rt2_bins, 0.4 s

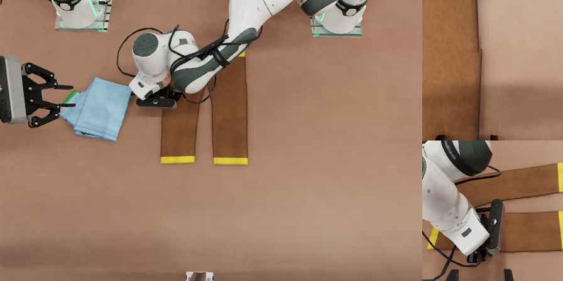R 552 -313 389, -36 59 -73, 93 11 -36, 39. L 383 -149 15, 0 0 -100, -3 -100 0, 39. Camera 873 28 1040, -32 -1 -95, -2 100 0

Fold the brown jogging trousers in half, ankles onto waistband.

0 128 128 128 128 128 128 144 128 129 128 129 128 128 254
